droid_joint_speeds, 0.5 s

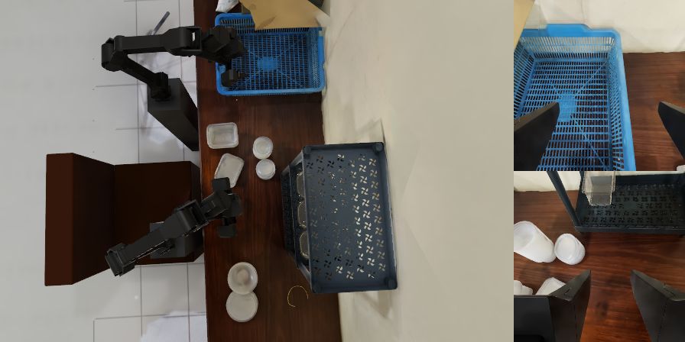R joints 27 74 80 -59 8 21, 305 -178 259, 60 14 -79, 9 -99 -11, 35. L joints 0 71 73 -45 0 1, 353 303 269, 74 -1 -67, -1 -100 0, 86. Camera 358 -190 1363, 1 11 -99, 100 -6 1

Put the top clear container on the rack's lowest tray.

[0.81, 0.57, 0.40, -0.31, 0.26, 0.71, 0.59, 0.00, 0.00, 0.00, 0.00, 0.00, 0.00, 0.00]
